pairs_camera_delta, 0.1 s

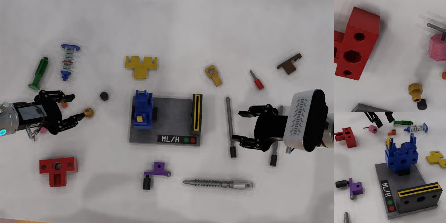R 153 30 859, -65 -1 76, 30 -93 23, 45. L -194 -7 870, 63 -15 76, -47 -86 22, 39. Camera 917, 0 -25 -97

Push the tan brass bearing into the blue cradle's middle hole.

R: position x=+0 y=+0 z=+0 grip=-1 | L: position x=+1 y=+2 z=+1 rotation rx=-0.2 ry=+0.1 rz=+0.1 grip=+1
